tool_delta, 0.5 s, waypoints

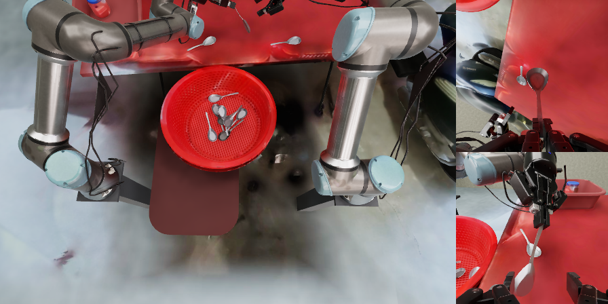R 113 815 886, -83 54 -11, -13 1 99, 66. L 4 795 879, 86 50 10, -36 45 82, 8. Camera 977, -1 95 30, 100 1 0

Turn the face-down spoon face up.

R436492455485433517501 L492524491496512379492
